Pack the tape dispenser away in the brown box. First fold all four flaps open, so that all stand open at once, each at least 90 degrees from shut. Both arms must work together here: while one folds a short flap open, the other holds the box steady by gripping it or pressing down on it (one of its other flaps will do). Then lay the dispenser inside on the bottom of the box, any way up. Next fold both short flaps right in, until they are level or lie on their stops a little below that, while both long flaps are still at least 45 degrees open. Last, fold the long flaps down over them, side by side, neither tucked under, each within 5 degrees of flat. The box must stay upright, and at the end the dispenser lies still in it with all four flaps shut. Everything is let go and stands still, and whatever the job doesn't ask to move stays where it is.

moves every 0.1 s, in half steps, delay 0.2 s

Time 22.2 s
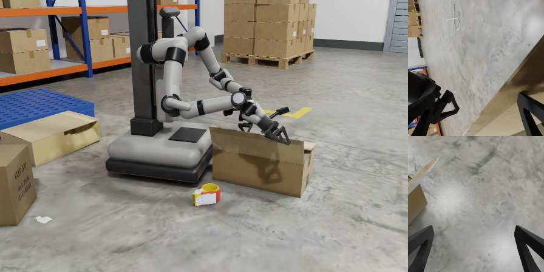C520 R585639607574566487508472404089e468607636 L550638647494551414494586551089e523602771

L500458492508504491500
L513494509525508480500
L517518522539514470500
L530530533546516464500
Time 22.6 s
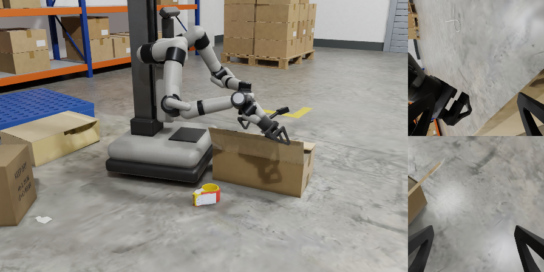C520 R585639607574566487508472404089e468607636 L550629645494558419500581558089e526598770

L534540538550516463500
L533546542552516464500
L531542543550516465500
L535540548551514466500
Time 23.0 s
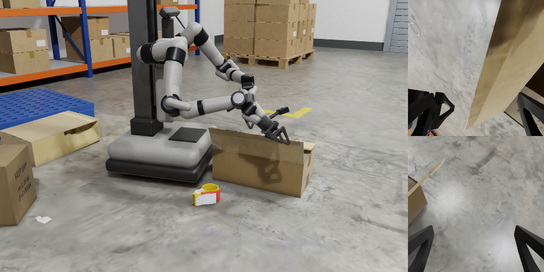C520 R585639607574566487508472404089e468607636 L556637653505583444524553581089e531588767

L537544554553514466500
L535546556554514465500
L534544559553514468500
L533542561553514468500
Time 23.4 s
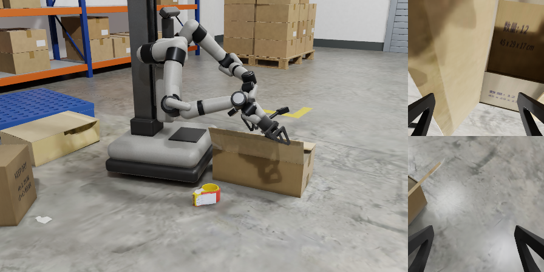C520 R585639607574566487508472404089e468607636 L563647665523595478540512591089e534580761

L536542565553512468500
L532540568553514468500
L533538570553514468500
L530532568551514468500
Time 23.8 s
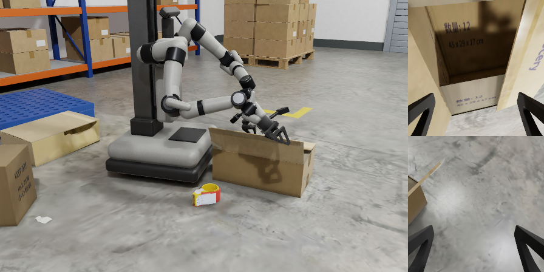C520 R585639607574566487508472404089e468607636 L569656679543589512545467583089e534577755

L527528565547514470500
L517518545533512478500e495488470
L510512528523508485500e497484474
L510500505508502491500
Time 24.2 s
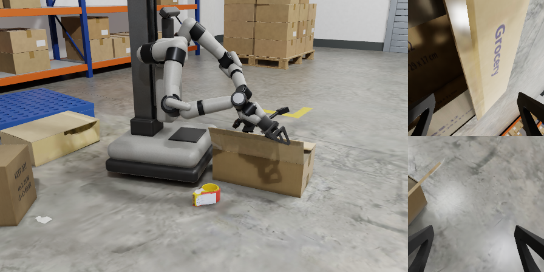C520 R585639607574566487508472404089e468607636 L574663693562571534541433562089e533577750

L507496494
L503498495
hold
hold
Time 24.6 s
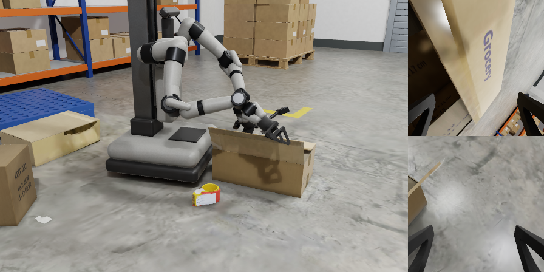C520 R585639607574566487508472404089e468607636 L575663694565567536540430559089e533575747

L502496501
L504492505501498496500
L513514523
L518540539e499500504
L518552549e497502505
L520548548
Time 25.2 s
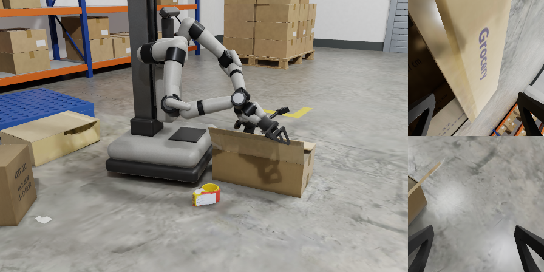C520 R585639607574566487508472404089e468607636 L577665697566566536538430560089e533575748

L518506526
L505480517
L504452513488500508500
L509434518479498512500
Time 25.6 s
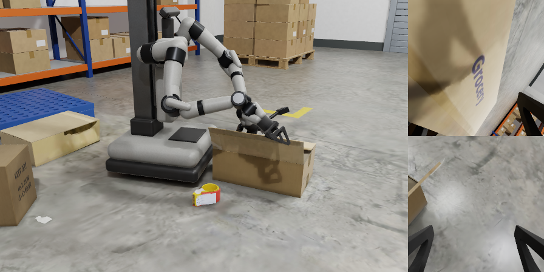C520 R585639607574566487508472404089e468607636 L580668704565566537538429560089e534572753

L518438539464494519500
L524444547452492522500
L521460558450490527500
L516470562450490527500
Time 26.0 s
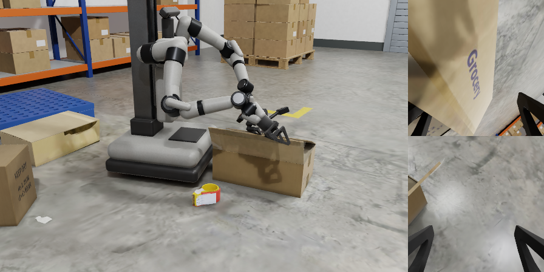C520 R585639607574566487508472404089e468607636 L581656708555581519545452575089e535562767

L510480564450490529500
L508484562450492529500
L508488564452492529500
L506494565455494530500
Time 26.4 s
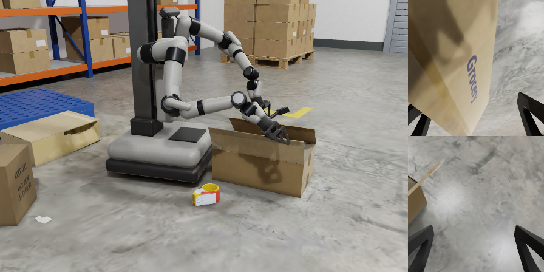C520 R585639607574566487508472404089e468607636 L584650718537592488546493589089e531554785

L510498570467496524500
L521498577478496517500
L514500556487498512500
L509502537492498509500
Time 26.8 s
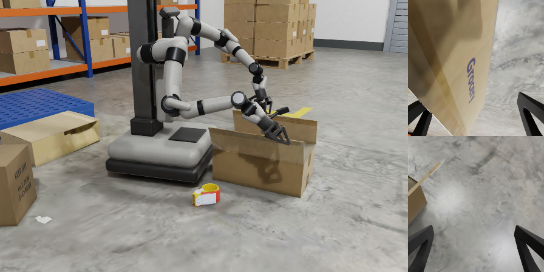C520 R585639607574566487508472404089e468607636 L588647730522590464542525587089e527553794

L498504515
L495504504
L496504501
L496504499
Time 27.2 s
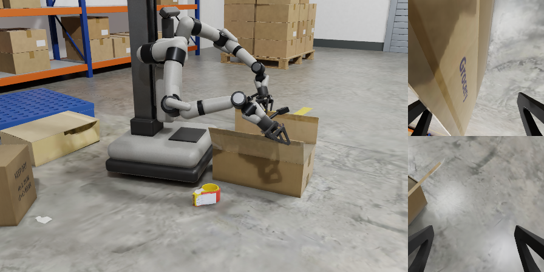C520 R585639607574566487508472404089e468607636 L589646735520590461540528587089e526553796

L496504499
L498504501
L498504501
hold
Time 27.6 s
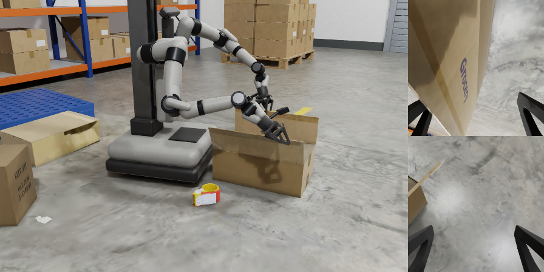C520 R585639607574566487508472404089e468607636 L589646735520590461541529587089e526553796

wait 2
R506490515496494501500 L500502500500500500460
R515478529492490500500 L500502500500500500460
R529470571482476501500 L500502500502500499460
R537470599472468504500 L500502500502500499460
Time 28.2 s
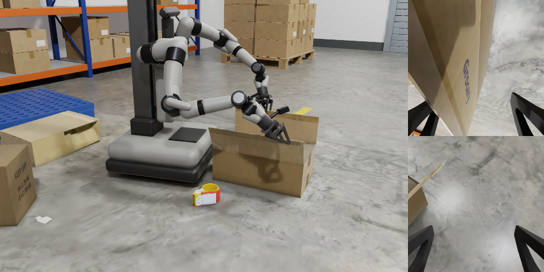C520 R587637609575565489511471405089e469606635 L589646734519590461541529587054e526553796

R529504614469466509500 L498502501500500500462
R521532608466468512500 L498502501500500500478
R508564600465472515500
R502578593467474514500
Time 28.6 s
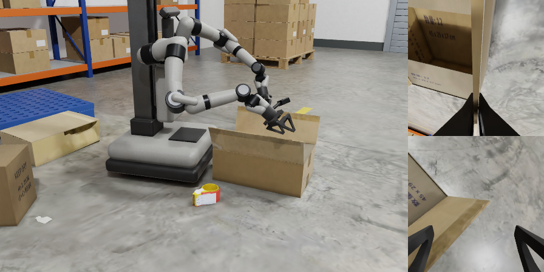C520 R593637632573568493535454418089e473602635 L589647735520590461541529587003e526553796

R501582587465474510500
R498584586465472508500
R494584581464470504500
R493582577463468502500
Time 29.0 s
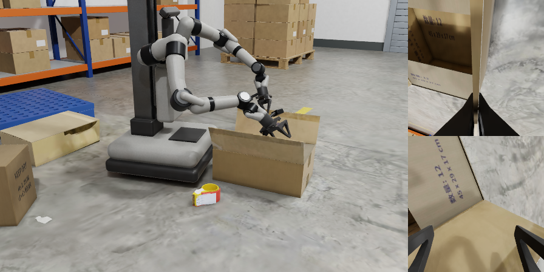C520 R592656651567574490555442440089e478601639 L589647735520590461541528587003e526553796

R495560556473476500500
R498534536483486499500
R504508513491494496500
R504502507495496497500
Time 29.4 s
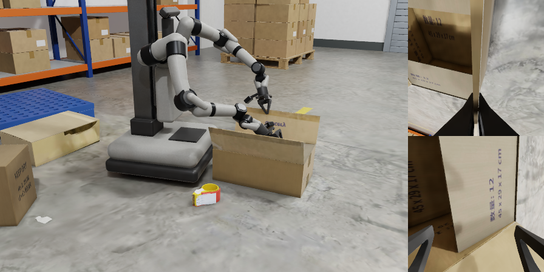C520 R590669662567573487564434461089e482603644 L589647735520590461541528587003e526553796

hold
hold
R502500506
R502500506
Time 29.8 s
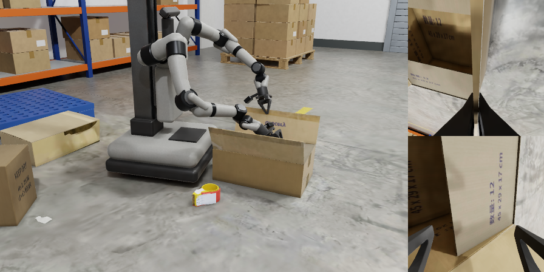C520 R590669663567573487565434462089e483603645 L589647735520590461541528587003e526553796

R501502504
hold
hold
hold
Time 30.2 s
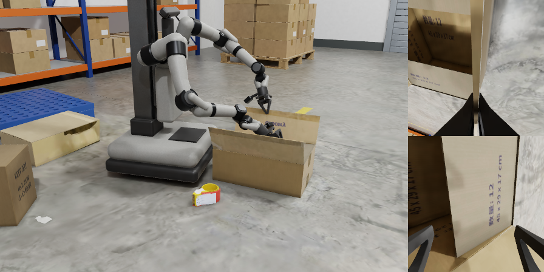C520 R590669663568572487564433463089e483603645 L589647735520590461541528587003e526553796

hold
R507506496
R514514490
R528528481
R542538473
R543538477
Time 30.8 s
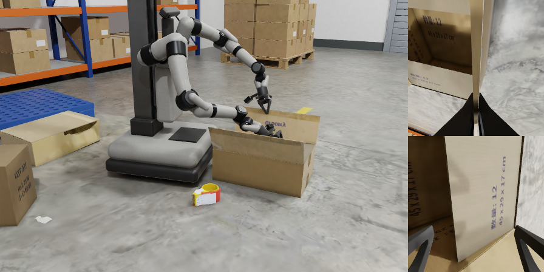C520 R593673662568572487565433465089e485604648 L589647735520590461541528587003e526553796

R540532486
R529496494
R520466496
R513438496501500496500
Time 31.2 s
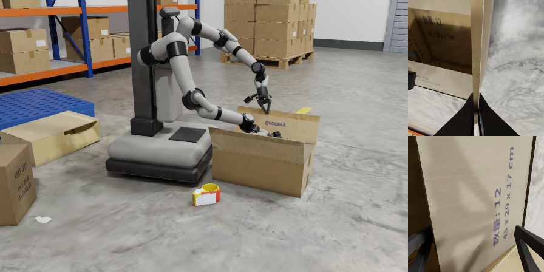C520 R600679658568572487565433465089e490604652 L589647735520590461541528587003e526553796

R503434489
R507424481497502497500
R516416475496504493500
R525414466495504489500
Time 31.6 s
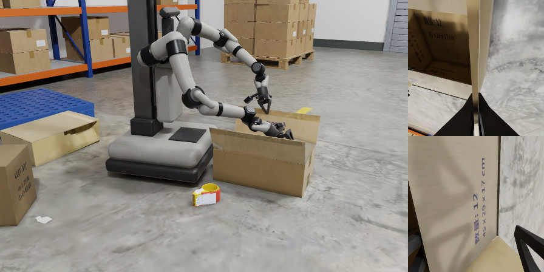C520 R603664659571569487562429466089e490600649 L589647735520590461541529587003e526553796

R531418458494504487500
R538428443495506483500
R546430428494506479500
R557448425491504478500
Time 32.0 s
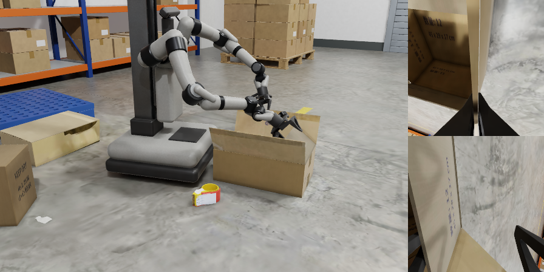C520 R609647653578561484554422468089e491596645 L589647735520590461541529587003e526553796

R564466425492504479500
R558484448496504487500
R554488470499502490500
R533460490
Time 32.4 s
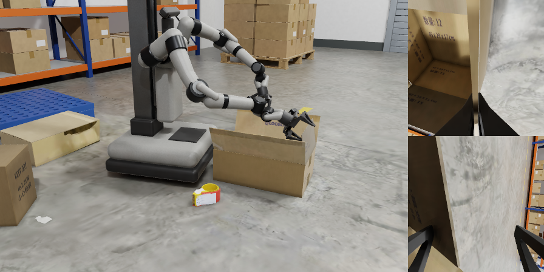C520 R621640637585549478542414472089e496593647 L589647735520590461541529587003e526553796

R513430500
R503428503502500501500
R493452490502502506500
R477504507516498525500
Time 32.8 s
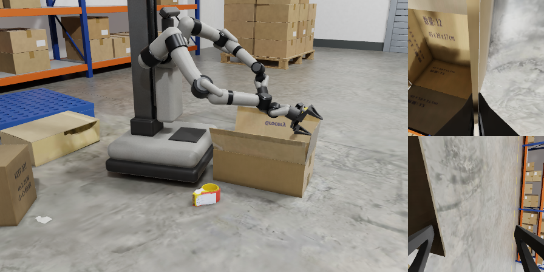C520 R626627639587544480538412472089e499589648 L589647735520590461541529587003e526553796

R465542529528494540500
R453554545532494547500
R446552549535492548500
R437556554536492552500
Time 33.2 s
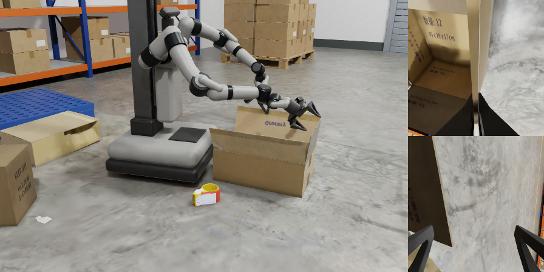C520 R620632644575566491558428462089e497586644 L589647735520590461541529587003e526553796

R427560550534492553500
R419562557534492553500
R413562559532492553500
R407560559532494553500
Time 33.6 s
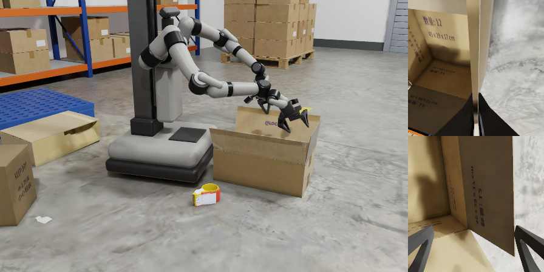C520 R607644657546587515581465453089e497584642 L589647735520590461541529587003e526553796

R403558560533494555500
R395560560533496557500
R391558563535496554500
R391552569537496554500
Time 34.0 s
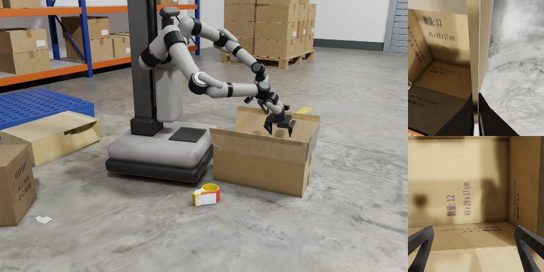C520 R588656668510593536589508454089e497584643 L589647735520590461541529587003e526553796

R386554565535496556500
R387546562533498555500
R391538563532500551500
R420524548525500536500
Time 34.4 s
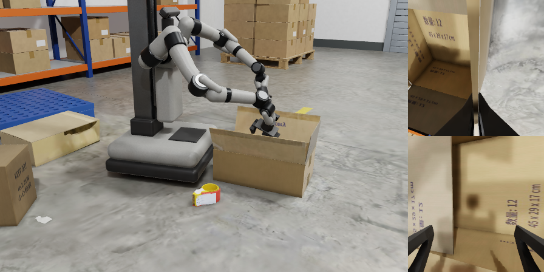C520 R566666680477580556579549464089e496587645 L589647735520590461541529587003e526553796

R444516531518500526500e504500505
R473506514510502514500e507492504
R495496506
R507492502
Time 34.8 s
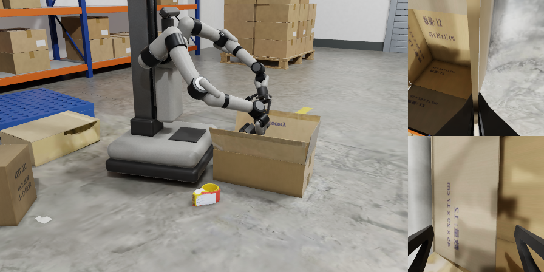C520 R552671687461566565567568470089e496590646 L589647735520590461541529587003e526553796

R502496501
R502498501
hold
R499504502
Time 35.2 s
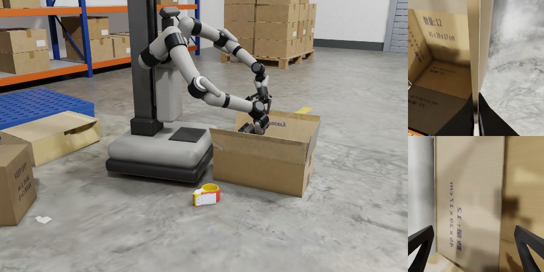C520 R553670688462566565567568471089e496589646 L589647735520590461541528587003e526553796

R493512504
R477532513
R458546521e484516496
R450550521e484516496
R454546513
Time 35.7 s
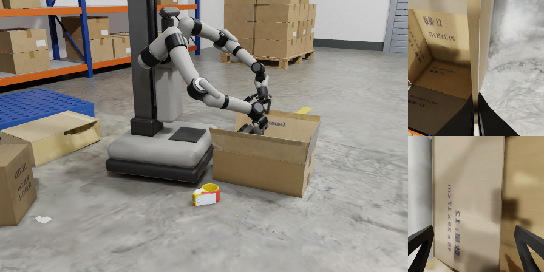C520 R550674690463566566568567471089e495591646 L589647735520590461541528587003e526553796

R473504508
R481470508
R490442501501496502500
R491428496501496504500
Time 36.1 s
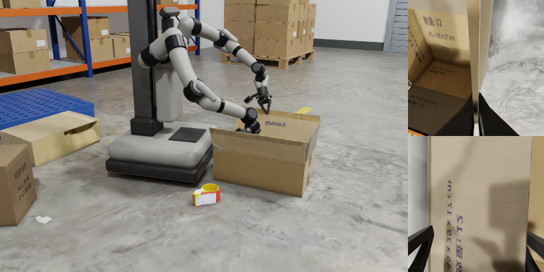C520 R544676693463565566568568472089e492591643 L589647735520590461541528587003e526553796

R477416500506492507500
R467406501510490507500
R447410503513488509500
R435414504515486510500
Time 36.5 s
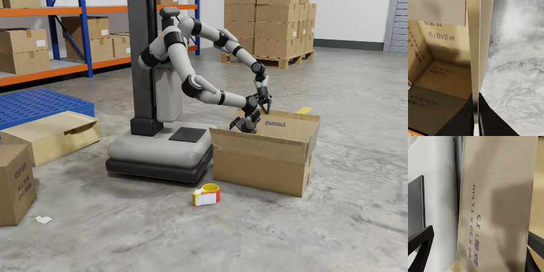C520 R541659694459561567568570478089e489584637 L589647735520590461541528587003e526553796

R416430506520484513500
R406446507522484512500
R401470512520486511500e460470470
R403484518515488510500e464476477
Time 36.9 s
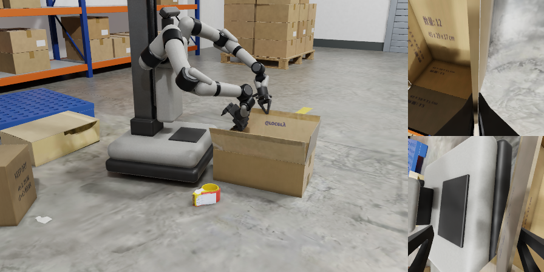C520 R527643697449550570566575495089e483577629 L589647735520590461541528587003e526553796

R435496513508494506500
R462500507505498503500
R480504504
R486504502
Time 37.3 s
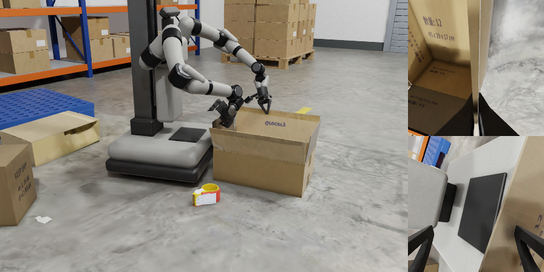C520 R514640700443542571563577505089e477573626 L589647735520590461541528587003e526553796

R492504502
R494504502
R494502502
R494504500
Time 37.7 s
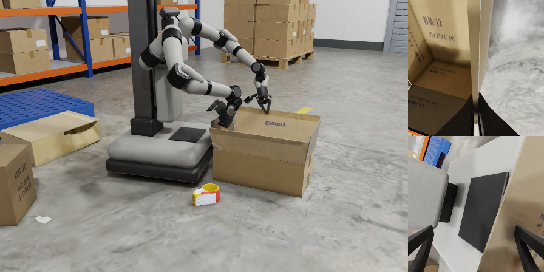C520 R513640700442541571562578506089e477573625 L589647735520590461541528587003e526553796

R494504500
R496502501
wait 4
R500486500 L501500502500500500540
R500470500 L502498501500500500540
R503446497 L502494501500500500540
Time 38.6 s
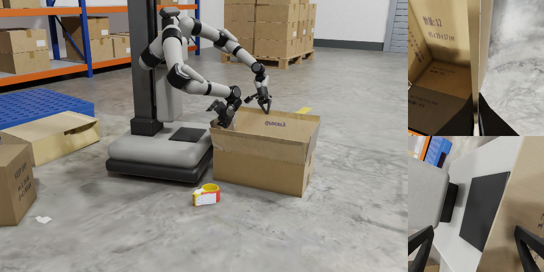C520 R512640701442540571562578506089e476572625 L589647735520590461541528587012e526553796

R507432494 L501492502500500500540
R511448468490502495500 L502482506500500500540
R514470442481504491500 L503472510500500500529
R513492400473508487500 L507446517496498501513
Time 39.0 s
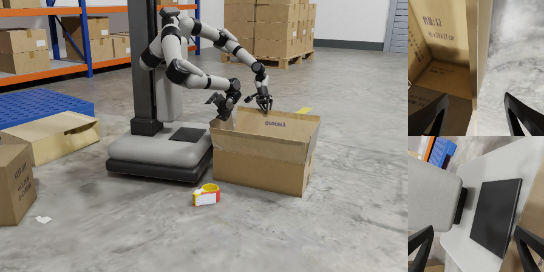C520 R511629700442542570563577506089e474566623 L589645736520590462541528587077e525552796

R513504373467508480500 L511424522493494504500
R512520363469508478500e444434485 L516436535479476512500
R511530368472506477500 L518456539464462519500
R510548370472506475500 L511490551461454524500
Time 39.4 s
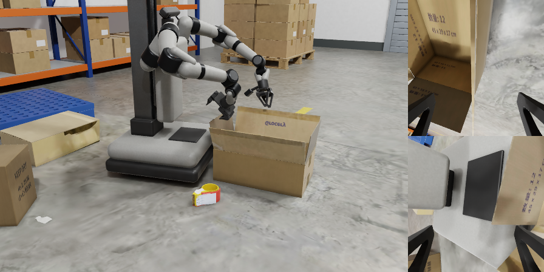C520 R513629679452561563571569488089e466555620 L591633739519588456534537587089e523548799

R510560370471506473500 L507510558462452526500
R505574382474506474500 L505516553462452526500
R503584389472506475500 L513512550461452522500
R501596402468506476500 L514512548462454519500
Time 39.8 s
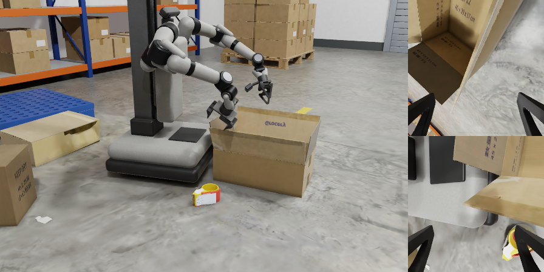C520 R516640654468579551583550474089e458550618 L592632748521576438497564577089e519549804

R501602412468506476500 L512516547462456519500e483534528
R501614427464504477500 L508510535472468512500e484530523
R500620435460504478500 L498514528482480509500
R501620460461502480500 L496508507491490505500
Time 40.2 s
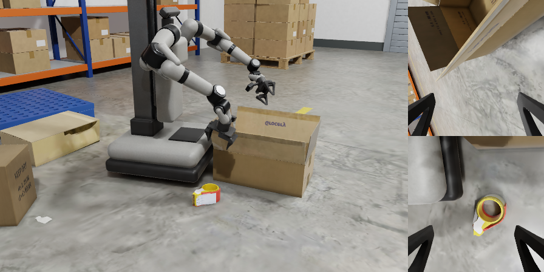C520 R517660635486594531588526461089e456555618 L596633758533562429469578554089e517553808

R503618476461502482500 L499504502
R505588488472500489500
R503558497482500495500
R508524493490500495500 Le496512507
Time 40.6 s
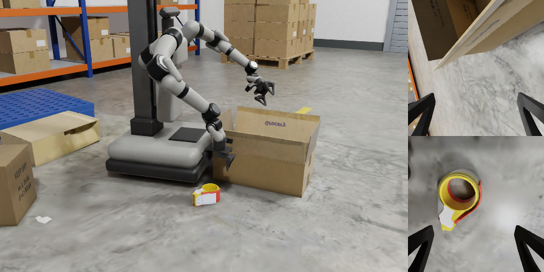C520 R516682629497600507589506456089e458565618 L595634759534560428465579550089e515555810

R508506493 Le496510507
R508500493 L499508502
R508500491 L497508503
R506500492
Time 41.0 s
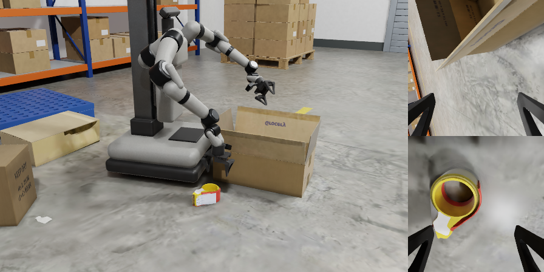C520 R517685629499600504589503455089e460569619 L595634758534559427465580549089e515555810

R506500492
R505500494
R505500496
R505500496
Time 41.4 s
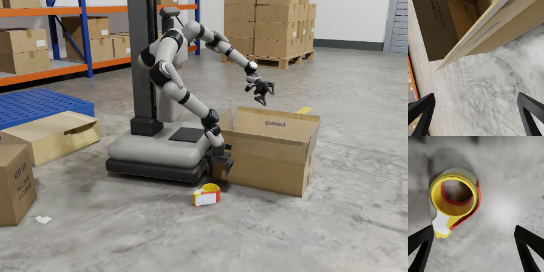C520 R517685628499600503590502456089e460569619 L595634759534560428464580549089e515555811

R504500499
hold
hold
hold
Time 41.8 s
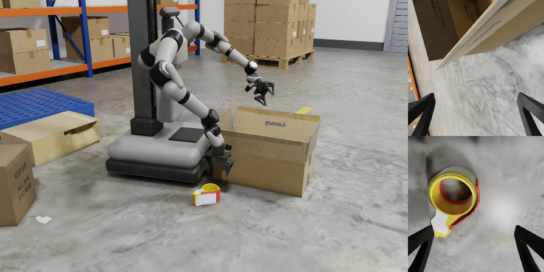C520 R517685628499600503590502455089e460570619 L595634759534560428465580549089e515555811

R502516501500498500473
R501530504500498500473
R497566505501498502486
R496594507
R495588510
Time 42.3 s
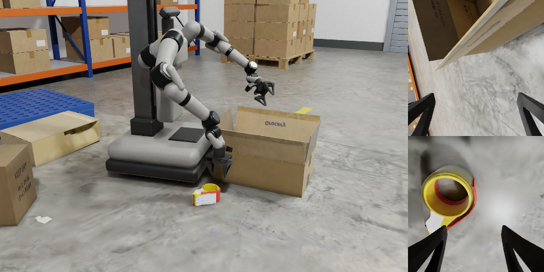C520 R518690627499600501590501456061e461574621 L595634759534560428465580549089e515555811

R494568516
R497554511
R502550506
R497538505
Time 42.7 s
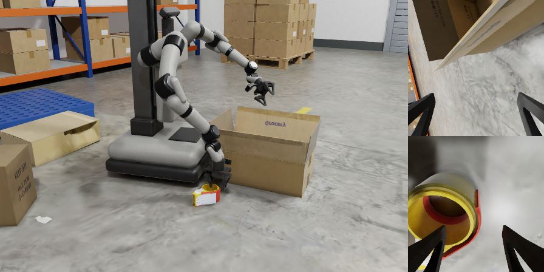C520 R518705627499600502590502456062e464585624 L595634759534560428465580549089e515555811

R495528510
R500514506
R501506502
hold
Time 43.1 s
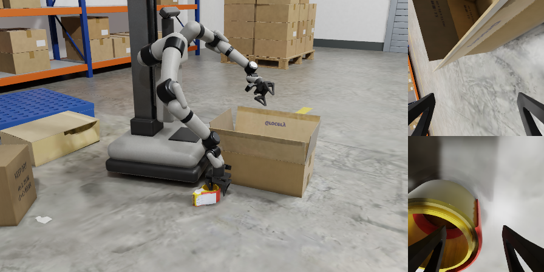C520 R517710628498600502590502456062e466589626 L595634759534560428465580549089e515555811

hold
hold
R499502502500500500460
R498502501500500500460
R498502501500500500460
